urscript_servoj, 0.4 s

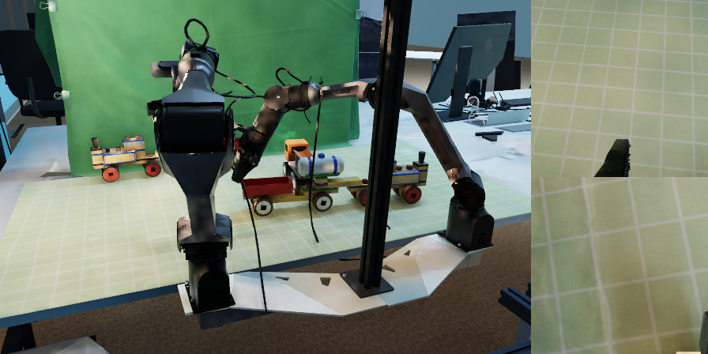R joints 50 125 -110 20 55 -40, 302 154 105, 6 49 -87, 99 -14 -2, 0. L joints -13 48 -53 18 56 -22, 246 300 265, 71 10 -69, 9 -99 -4, 72. Camera -689 424 499, 88 -31 -36, -33 -94 0
servoj([0.8773, 2.1871, -1.9280, 0.3411, 0.9525, -0.6954]) # right
rq_move(255) # right
servoj([-0.2197, 0.8415, -0.9286, 0.3082, 0.9756, -0.3768]) # left
rq_move(70) # left

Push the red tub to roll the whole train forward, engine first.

servoj([0.8923, 2.2314, -1.9157, 0.3325, 0.8723, -0.6958]) # right
servoj([-0.2141, 0.8311, -0.9301, 0.2950, 0.9769, -0.3679]) # left
rq_move(68) # left
